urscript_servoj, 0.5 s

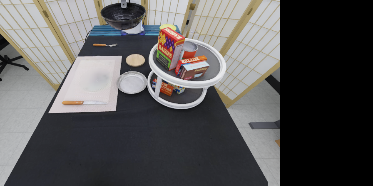R joints 6 -7 -7 -136 -2 150 -46, 553 -6 339, 37 0 -93, 93 1 37, 3. Camera 1039 40 459, -61 1 -79, 2 100 0
servoj([0.1100, -0.1306, -0.1199, -2.3667, -0.0320, 2.6129, -0.7964])
rq_move(245)

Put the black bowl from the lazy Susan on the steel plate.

servoj([0.0932, 0.1644, -0.1127, -2.4505, 0.1953, 2.9960, -1.0379])
rq_move(255)
